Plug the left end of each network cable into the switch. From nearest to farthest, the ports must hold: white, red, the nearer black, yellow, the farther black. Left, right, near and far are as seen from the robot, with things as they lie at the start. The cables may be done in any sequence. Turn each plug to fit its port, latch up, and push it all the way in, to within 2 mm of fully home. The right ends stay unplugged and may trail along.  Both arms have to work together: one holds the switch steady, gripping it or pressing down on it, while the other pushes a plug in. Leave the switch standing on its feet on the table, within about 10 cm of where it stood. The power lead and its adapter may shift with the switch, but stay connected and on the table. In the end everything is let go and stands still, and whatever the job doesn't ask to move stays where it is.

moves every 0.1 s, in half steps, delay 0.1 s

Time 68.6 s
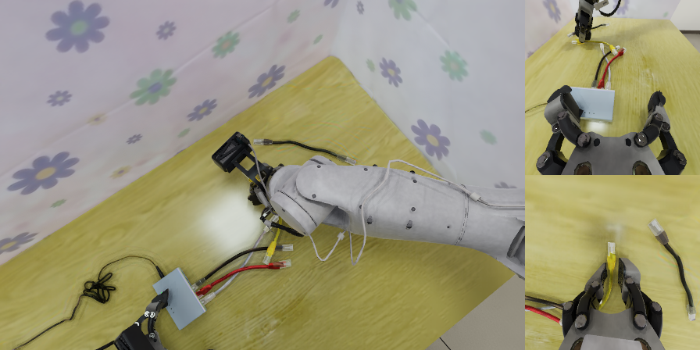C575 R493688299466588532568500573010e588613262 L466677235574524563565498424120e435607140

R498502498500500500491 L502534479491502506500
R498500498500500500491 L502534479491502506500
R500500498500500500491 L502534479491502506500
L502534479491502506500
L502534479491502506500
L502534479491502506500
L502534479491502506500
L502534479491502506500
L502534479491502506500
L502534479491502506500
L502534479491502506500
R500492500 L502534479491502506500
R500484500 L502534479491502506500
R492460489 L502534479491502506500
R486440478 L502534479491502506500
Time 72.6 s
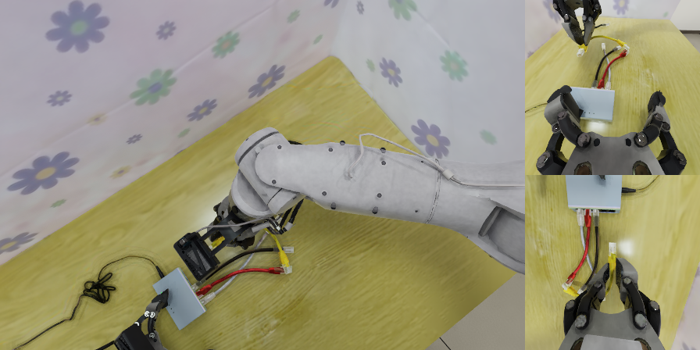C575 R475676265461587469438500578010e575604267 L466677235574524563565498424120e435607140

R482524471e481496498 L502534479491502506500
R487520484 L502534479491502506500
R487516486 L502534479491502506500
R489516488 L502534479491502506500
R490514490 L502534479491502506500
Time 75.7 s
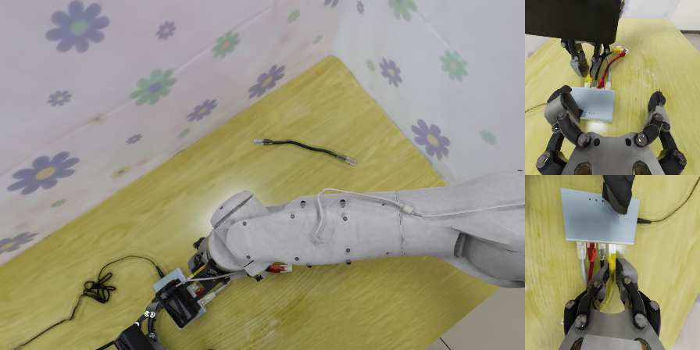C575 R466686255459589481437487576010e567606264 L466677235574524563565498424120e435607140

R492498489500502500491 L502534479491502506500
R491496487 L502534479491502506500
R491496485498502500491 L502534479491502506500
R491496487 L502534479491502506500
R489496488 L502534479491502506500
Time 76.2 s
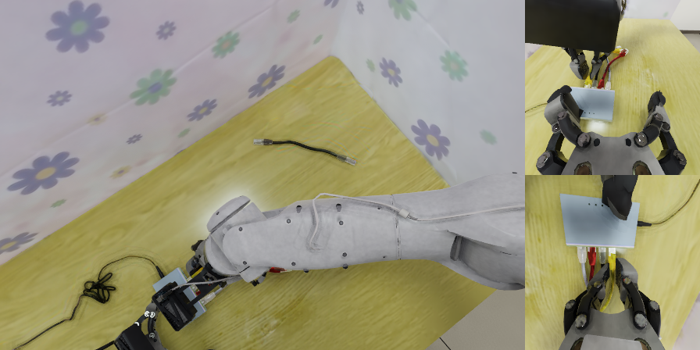C575 R465686254459589482438487577010e566606263 L466677235574524563565498424120e435607140

R489496488 L502534479491502506500
R489496488 L502534479491502506500
R489498488 L502534479491502506500
R487498486 L502534479491502506500
R489496486 L502534479491502506500
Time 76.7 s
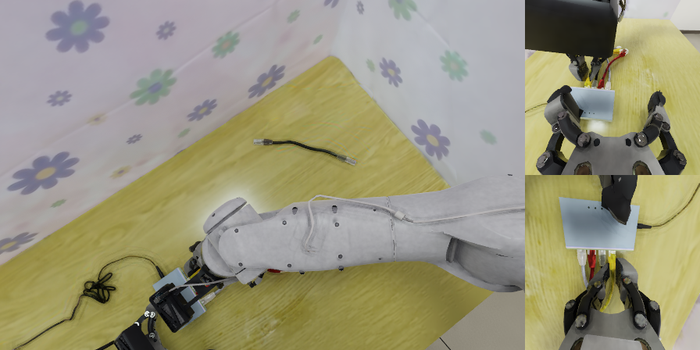C575 R465686254460590482438488577010e565606263 L466677235574524563565498424120e435607140

R489494486 L502534479491502506500
R489494486 L502534479491502506500
R489494486 L502534479491502506500
R489494486 L502534479491502506500
R489494486 L502534479491502506500
R489494486 L502534479491502506500
R489494486 L502534479491502506500
R494494491 L502534479491502506500
R499494494 L502534479491502506500
R501494494 L502534479491502506500
R496492491 L502534479491502506500
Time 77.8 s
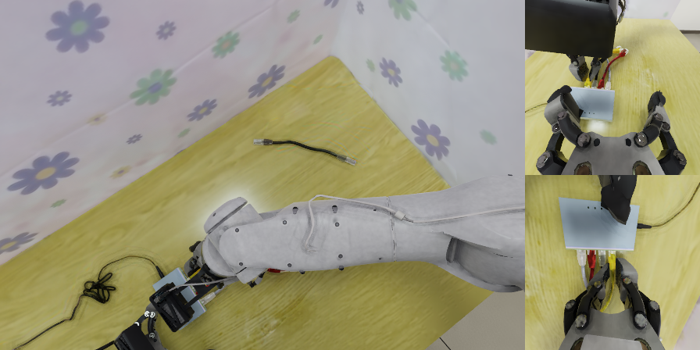C575 R465686253459589482438488578010e565606263 L466677235574524563565498424120e435607140

R494492489 L502534479491502506500
R491494487 L502534479491502506500
R487496486 L502534479491502506500
R487498486 L502534479491502506500
R487498486 L502534479491502506500
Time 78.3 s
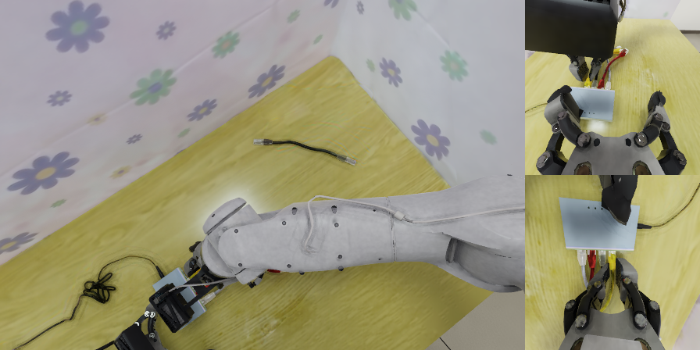C575 R465686253460590482438488577010e565606263 L466677235574524563565498424120e435607140

R487496486 L502534479491502506500
R487496486 L502534479491502506500
R487496486 L502534479491502506500
R487496486 L502534479491502506500
R487496486 L504534479491502506500
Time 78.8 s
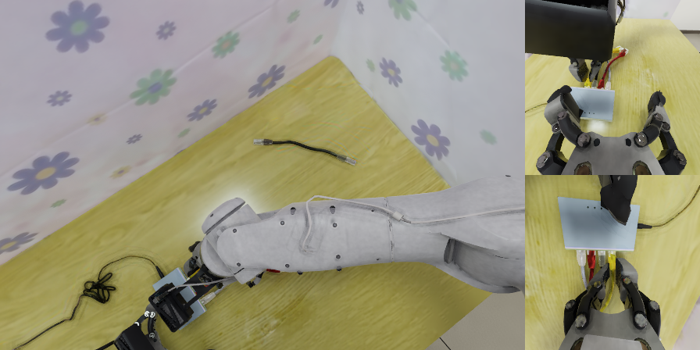C575 R464687254460590482438488577010e564606262 L466677235574524563565498424120e435607139

R489496486 L504534479491502506500
R489496486 L504534479491502506500
R489494486 L504534479491502506500
R489494486 L504534479491502504500
R489496486 L502534479491502504500
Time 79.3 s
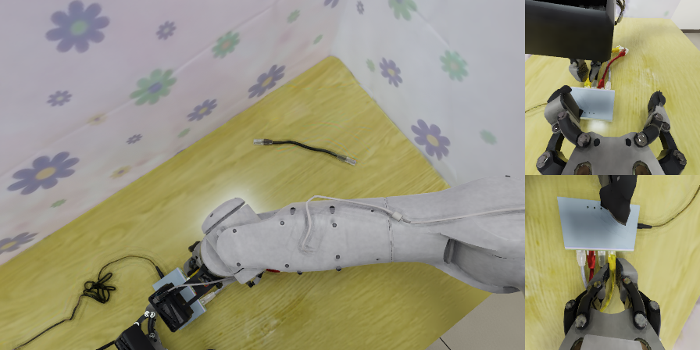C575 R464687254460590482438488577010e564606263 L466677235574524563565499424120e435607139

R494494491 L504534479491502504500
R499492494 L504534479491502506500
R501492494 L504534479491502506500
R496490491 L504534479491502506500
R493490487 L504534479491502504500
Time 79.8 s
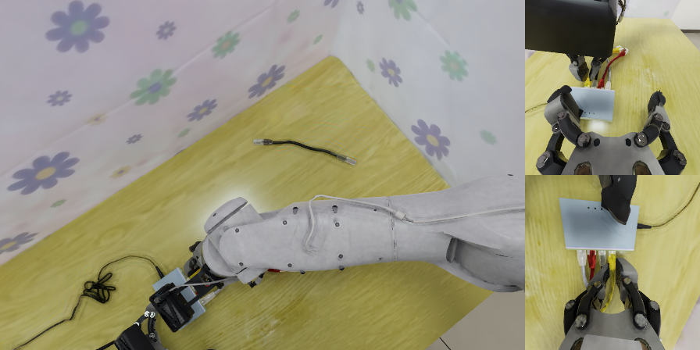C575 R464686253459589482438487578010e565606263 L466677235574524563565499424120e435607139

R489492486 L504534479491502504500
R487494484 L504534479491502504500
R485496485 L504534479491502504500
R485496487 L504534479491502504500
R485496487 L504534479491502504500
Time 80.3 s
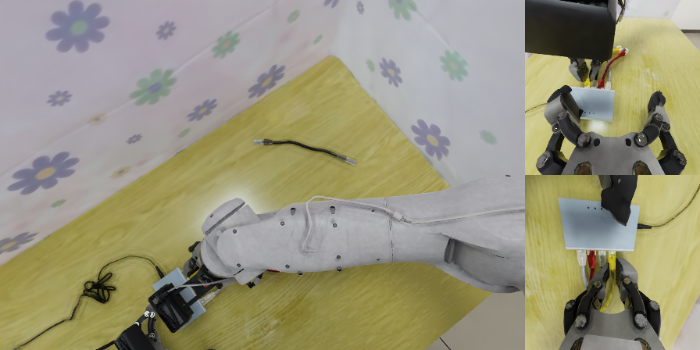C575 R464686253460590482438488577010e564606263 L466677235574524563565499424120e435607139

R485496487 L504534479491502504500
R485496487 L504534479491502506500
R487496484 L504534479491502506500
R487494484 L504534479491502504500
R487494484 L504534479491502504500
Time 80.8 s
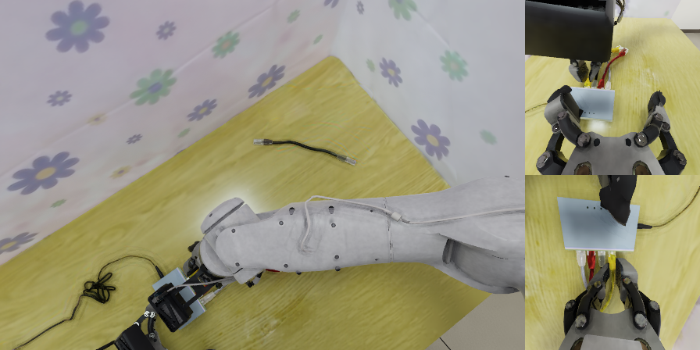C575 R464687254460590482438488577010e564606262 L466677235574524563566499424120e435606139

R487494484 L504534479491502504500
R487494484 L504534479491502504500
R487494484 L504534479491502504500
R487494484 L504534479491502504500
R494492489 L504534479491502504500
R499492494 L504534479491502506500
R499492494 L504534479491502506500
R496490491 L504534479491502504500
R493488487 L504534479491504504500
R489490486 L504534479491504504500
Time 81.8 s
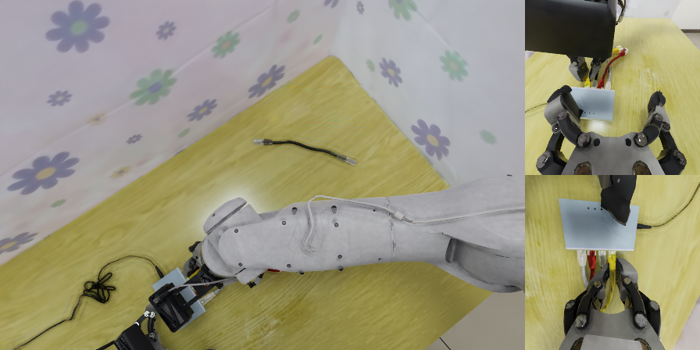C575 R464686253459590482438487578010e564606263 L466677235574524563565498424120e435607139

R485494485 L504534479491502506500
R485496485 L504534479491502506500
R485496485 L504534479491502506500
R485496485 L504534479491502506500
R485496485 L504534479491502506500
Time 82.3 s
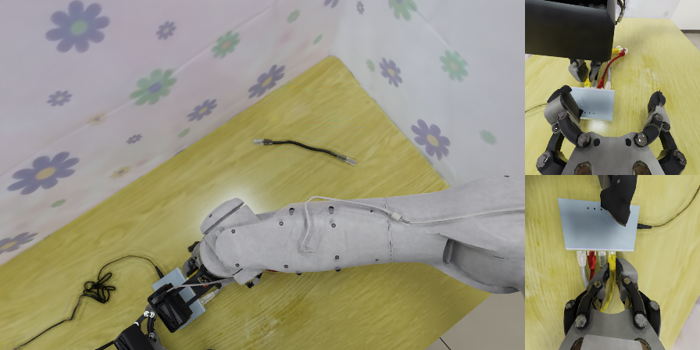C575 R464686253460590482438488577010e564606262 L466677235574524563565499424120e435607139

R485496485 L504534479491502504500
R485496485 L504534479491502504500
R487494484 L504534479491502504500
R487494484 L504534479491502504500
R487494484 L504534479491502504500
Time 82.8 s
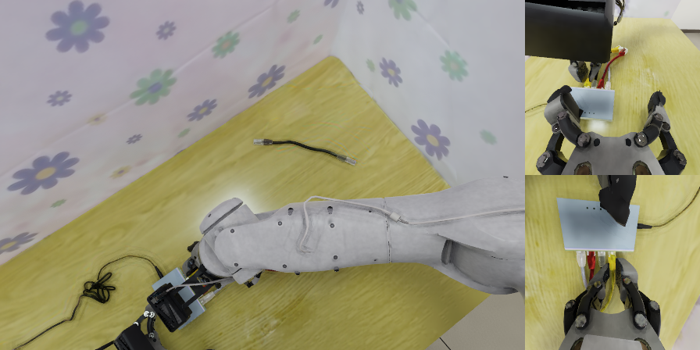C575 R464687254460590482438488577010e564606262 L466677235573524563566499424120e435607139

R487494484 L506534478491502504500
R487494484 L506534478491502504500
R487494484 L504534479491502506500
R492492489 L504534479491502506500
R499492494497498505491 L506534478491504504500
R499492494 L504534479491504504500
R496488489 L504534479491502506500
R493486485 L506534478491502506500
R489490484 L506534478491502506500
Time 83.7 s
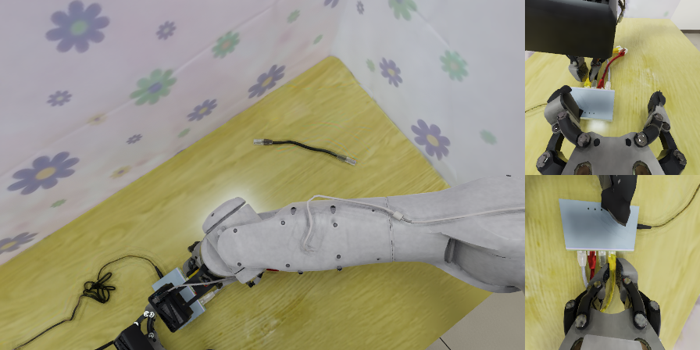C575 R464686253459590482438487577010e564606263 L466677235574524563565499424120e435607140

R482492483 L504534479491502504500
R483496485 L504534479491502504500
R483498485 L506534478491502504500
R485498485 L506534478491502504500
R485496485 L506534478491502504500
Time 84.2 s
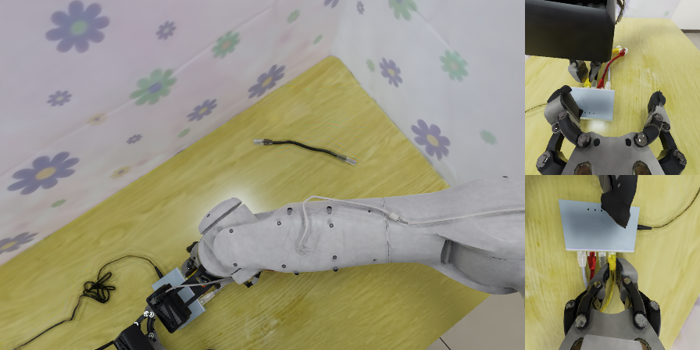C575 R463686253460590482437488577010e563606262 L466677235573524563566499425120e435606139

R485496485 L506534478491504504500
R487496484 L506534478491504504500
R487496484 L506534478491502506500
R487496484 L506534478491502506500
R487496484 L506534478491504506500
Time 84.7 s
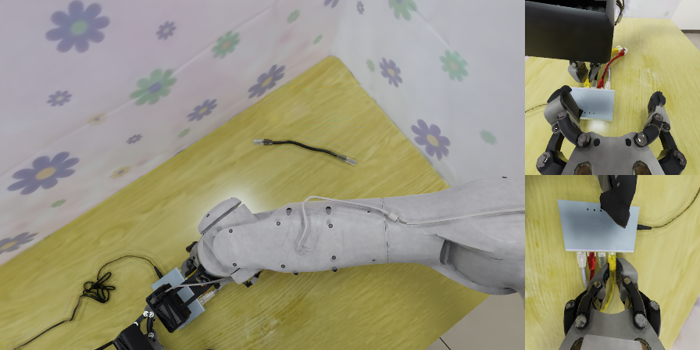C575 R463687253460590482437488577010e563606262 L466677235573524563566499425120e435606139

R487494484 L506534478491504504500
R487494484 L506534478491502504500
R487496484 L506534478491502506500
R487496484 L506534478491502506500
R487494484 L506534478491504504500
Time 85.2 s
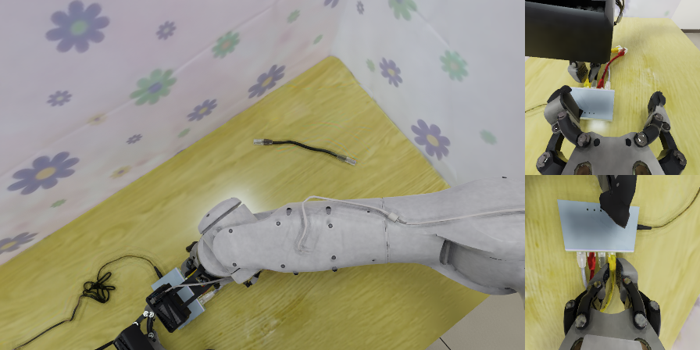C575 R463687253460590482437488577010e563606262 L466677235573525563566499425120e435606139

R487494484 L506534478491504504500
R487494484 L506534478491502506500
R487494484 L506534478491502506500
R487494484 L506534478491502504500
R487494484 L506534478491504504500
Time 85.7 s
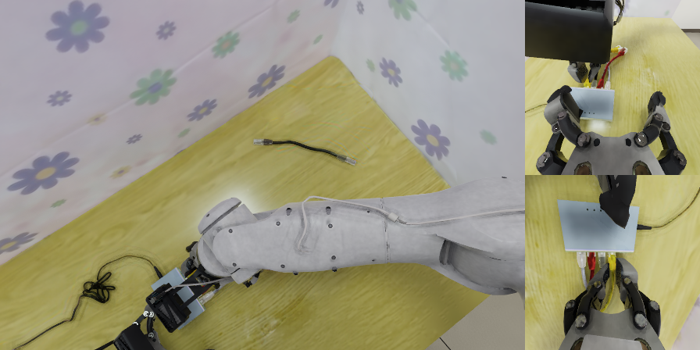C575 R463687253460590482437488577010e563606262 L466677235573525563566499425120e435606139

R487494484 L506534478491504504500
R487494484 L506534478491502504500
R487494484 L506534478491502506500
R487494484 L506534478491502506500
R487494484 L506534478491502504500
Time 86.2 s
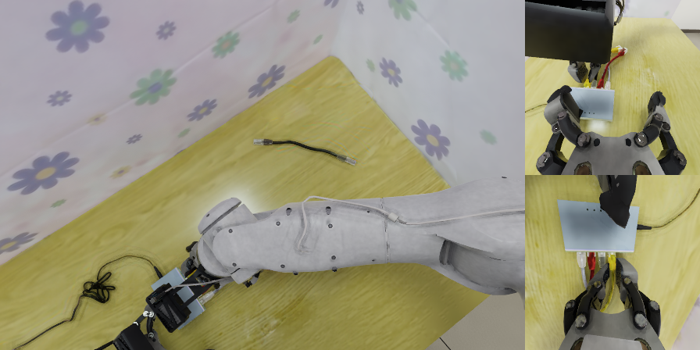C575 R463687253460590482437488577010e563606262 L466677235573525563566499425120e435606139

R487494484 L506534478491504504500
R488494482 L506534478491504504500
R488492482 L506534478491502506500
R488490480 L506534478491502506500
R488488480497498505491 L506534478491502504500
